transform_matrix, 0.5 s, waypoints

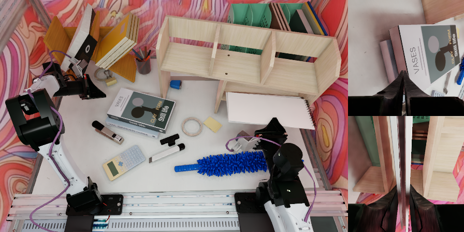R 243 -334 189, 99 2 -13, 13 -1 99, 15. L 437 321 107, 45 -76 -47, -41 -64 65, 0. Camera -112 14 849, 50 0 -86, -1 -100 -1
right matrix: -0.013 0.127 0.992 0.243 1.000 -0.014 0.015 -0.334 0.016 0.992 -0.127 0.189; gripper: 0.015
left matrix: 0.796 -0.408 0.447 0.437 0.102 -0.637 -0.764 0.321 0.596 0.654 -0.466 0.107; gripper: 0.000

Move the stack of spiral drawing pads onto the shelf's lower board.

right matrix: 0.083 -0.023 0.996 0.251 0.995 -0.061 -0.084 -0.337 0.063 0.998 0.018 0.213; gripper: 0.000
left matrix: 0.796 -0.408 0.447 0.437 0.102 -0.637 -0.764 0.322 0.596 0.654 -0.466 0.107
